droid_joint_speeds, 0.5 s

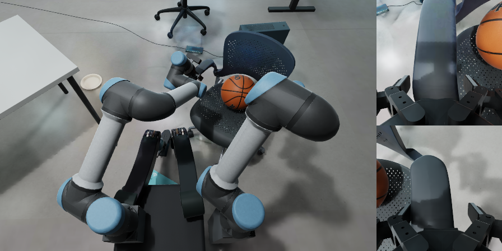R joints -223 -61 113 -164 -88 -5, 559 -580 647, 29 -23 -93, -62 -79 0, 85. L joints -210 -31 64 -154 -96 10, 838 -103 626, 40 -34 -85, -66 -75 -1, 85. Camera -123 -32 1622, 51 -2 -86, -3 -100 0

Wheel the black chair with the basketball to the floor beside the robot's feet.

[0.00, -0.01, 0.01, 0.00, 0.02, -0.01, 0.00, 0.03, 0.00, 0.00, 0.01, 0.02, 0.01, 0.00]
